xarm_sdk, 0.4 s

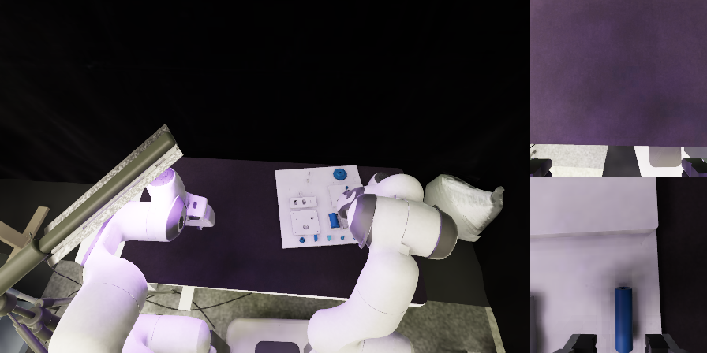R 488 -412 49, 0 -1 -100, 3 -100 1, 30. L 328 243 305, 0 1 -100, -5 -100 -1, 78. Camera -102 -42 1215, 56 3 -83, 2 -100 -3
right.set_servo_cartesian([488.4, -411.7, 49.3, 179.3, 0.0, 1.6])
right.set_gripper_position(332)
left.set_servo_cartesian([327.9, 243.4, 304.6, -179.3, -0.1, -2.8])
left.set_gripper_position(850)

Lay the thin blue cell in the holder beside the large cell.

right.set_servo_cartesian([495.1, -414.4, 45.7, 180.1, 0.1, 2.1])
right.set_gripper_position(347)
